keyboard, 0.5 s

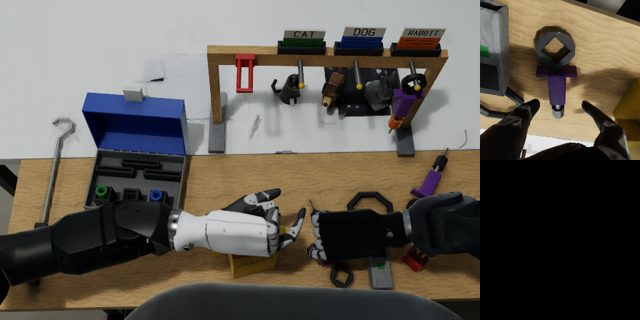R 151 831 264, -11 91 40, -96 1 -29, 47, tips 7 98 160, 5 163 175, 0 109 113, -18 110 112, -34 114 112. L 70 688 278, 69 28 66, 72 -15 -68, 39, tips 15 88 167, 17 149 174, 13 100 115, 31 105 113, 47 106 109. Camera 872, 0 89 45, 100 0 0

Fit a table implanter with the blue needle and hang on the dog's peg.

R> d4 f9 w8 k3 l1 x3 L> r1 z7
